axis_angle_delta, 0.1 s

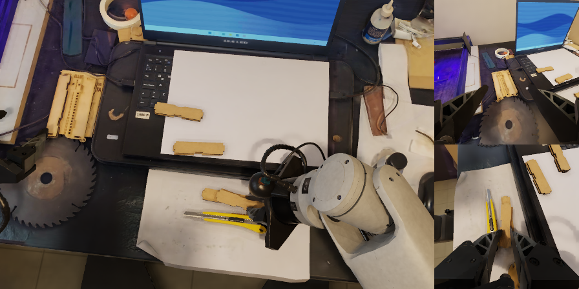R 291 -81 29, 10 47 -88, 98 -21 0, 20. L 355 288 154, 76 -25 -60, -30 -95 3, 82. Camera 119 -39 807, 33 3 -94, 10 -100 0

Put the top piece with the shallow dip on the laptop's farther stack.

right position: 0.2 0.0 2.5; rotation: -0.01 -1.00 -0.02 0.4; gripper: 1.8
